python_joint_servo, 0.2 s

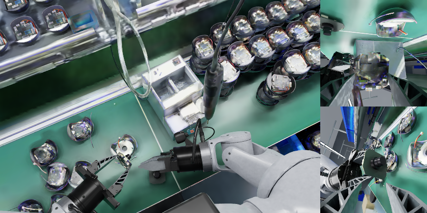R joints 48 53 -100 -120 69 33 33, 197 -16 110, 32 94 -16, 26 -24 -93, 33. L joints -9 -50 86 -129 141 42 -42, 227 32 118, 37 -87 -34, 93 37 5, 45. Camera 94 -15 802, 32 -15 -94, -43 -90 0
right.servo_j([0.830, 0.926, -1.737, -2.086, 1.205, 0.583, 0.579])
right.gripper.move(0.033)
left.servo_j([-0.159, -0.874, 1.499, -2.253, 2.461, 0.727, -0.733])
left.gripper.move(0.045)

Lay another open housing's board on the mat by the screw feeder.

right.servo_j([0.825, 0.984, -1.738, -2.066, 1.322, 0.637, 0.559])
left.servo_j([0.005, -0.753, 1.414, -2.152, 2.671, 0.809, -0.783])
left.gripper.move(0.035)
